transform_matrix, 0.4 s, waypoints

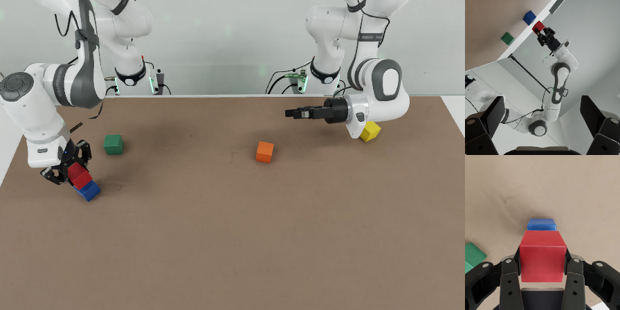R 561 -459 101, 1 0 -100, 79 -61 1, 51. L 439 155 216, 8 -100 -1, 71 5 70, 88. Camera 1065 -45 893, -58 4 -81, 4 100 2
right matrix: 0.613 0.790 0.007 0.561 0.790 -0.613 0.000 -0.459 0.004 0.006 -1.000 0.101; gripper: 0.051
left matrix: 0.697 0.713 0.077 0.439 0.063 0.046 -0.997 0.155 -0.714 0.700 -0.013 0.216; gripper: 0.088

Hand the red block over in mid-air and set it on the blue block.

right matrix: 0.614 0.790 0.005 0.562 0.790 -0.614 -0.001 -0.456 0.002 0.004 -1.000 0.090; gripper: 0.011
left matrix: 0.697 0.713 0.078 0.439 0.063 0.047 -0.997 0.155 -0.714 0.700 -0.012 0.216; gripper: 0.087
